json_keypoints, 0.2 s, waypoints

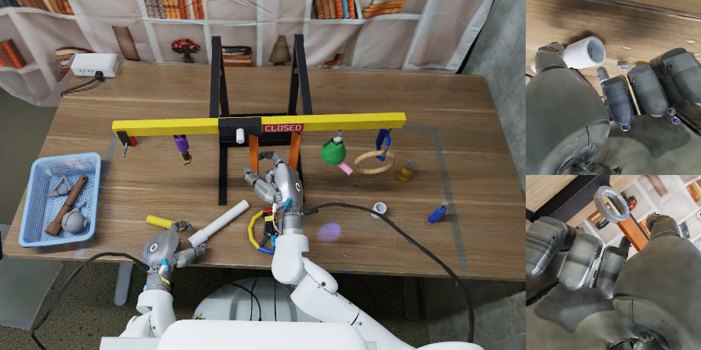R 499 32 191, 58 72 -39, -78 63 0, 30, tips -55 -141 236, -54 -179 235, -27 -142 137, -6 -144 132, 16 -145 128. L 362 185 28, 38 -44 -81, 75 66 0, 53, tips -54 138 229, -53 202 229, -21 153 128, -1 156 123, 20 157 118. Camera 0 -1 1015, 50 1 -87, 2 -100 0
{"right": {"points": [429.7, -54.1, 238.2, 518.3, 16.5, 191.4, 479.6, 47.7, 191.6], "thumb": [-55.5, -141.0, 235.7], "index": [-54.1, -178.6, 234.6], "middle": [-26.7, -142.1, 136.7], "ring": [-5.8, -143.6, 132.1], "little": [16.0, -145.0, 128.4]}, "left": {"points": [315.6, 237.8, 125.0, 389.1, 209.1, 27.4, 334.2, 161.0, 27.6], "thumb": [-53.9, 137.8, 228.5], "index": [-52.9, 201.7, 228.9], "middle": [-21.3, 152.9, 127.6], "ring": [-0.7, 156.2, 123.3], "little": [20.2, 157.2, 118.2]}}

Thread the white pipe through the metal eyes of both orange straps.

{"right": {"points": [429.4, -54.0, 237.9, 518.7, 15.9, 191.2, 478.5, 48.4, 191.4], "thumb": [-55.3, -141.5, 235.6]}, "left": {"points": [318.1, 234.0, 118.9, 393.0, 206.2, 21.6, 336.0, 156.1, 21.6], "thumb": [-53.8, 138.3, 228.5], "index": [-52.6, 201.0, 228.8], "middle": [-21.3, 153.0, 127.5], "little": [20.1, 157.3, 118.2]}}
